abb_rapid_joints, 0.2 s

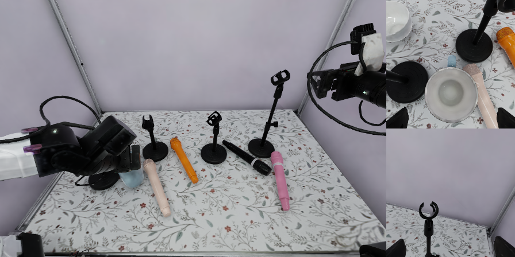R joints 9 59 63 -10 -2 -9, 357 -336 395, 98 18 -11, 20 -97 15, 92. L joints -49 73 55 -46 -33 -49, 258 243 167, 67 8 -74, 12 -99 0, 92. Camera -91 9 579, 77 2 -64, 2 -100 -1
T_ROB_R: MoveAbsJ [8.6,59.2,62.5,-10.3,-2.1,-8.6], vmax, fine, tool0;
T_ROB_R: g_MoveTo 92.4;
T_ROB_L: MoveAbsJ [-48.9,72.9,54.8,-45.6,-33.3,-48.5], vmax, fine, tool0;
T_ROB_L: g_MoveTo 92.4;

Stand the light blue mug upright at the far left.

T_ROB_L: MoveAbsJ [-50.1,74.4,56.5,-50.2,-32.2,-54.1], vmax, fine, tool0;
